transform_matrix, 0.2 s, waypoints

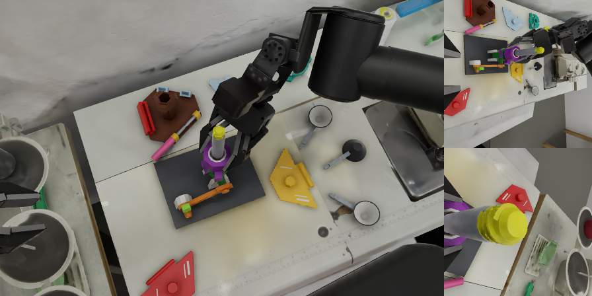R 361 -37 145, -31 64 -71, 89 46 3, 46. L 318 223 334, -6 -71 -70, -100 9 0, 32. Camera 148 47 799, 32 -14 -94, -39 -92 0
right matrix: -0.347 0.885 -0.310 0.361 0.615 0.464 0.637 -0.037 0.708 0.031 -0.706 0.145; gripper: 0.046
left matrix: -0.059 -0.996 -0.063 0.318 -0.701 0.087 -0.708 0.223 0.711 0.002 -0.704 0.334; gripper: 0.032

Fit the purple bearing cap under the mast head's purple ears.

right matrix: -0.347 0.887 -0.306 0.361 0.615 0.461 0.639 -0.037 0.708 0.034 -0.706 0.143; gripper: 0.000
left matrix: -0.059 -0.996 -0.064 0.318 -0.700 0.087 -0.708 0.223 0.711 0.003 -0.703 0.334; gripper: 0.033
